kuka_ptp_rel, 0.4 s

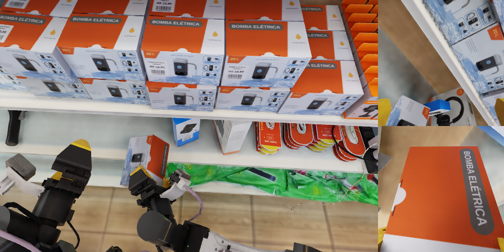R joints 75 94 52 25 50 74, 238 154 122, 90 39 -19, 4 -51 -86, 70. L joints 47 35 58 -36 50 -50, 216 276 294, 99 -6 -14, 9 -51 85, 94. Camera 49 35 756, 47 3 -88, 6 -100 0

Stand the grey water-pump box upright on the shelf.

R: PTP_REL {A1 -6.61, A2 9.16, A3 15.04, A4 -13.81, A5 -7.95, A6 -27.67}
R: GRIP(28.8)
L: PTP_REL {A1 -0.13, A2 -0.03, A3 -0.14, A4 0.05, A5 0.13, A6 0.24}
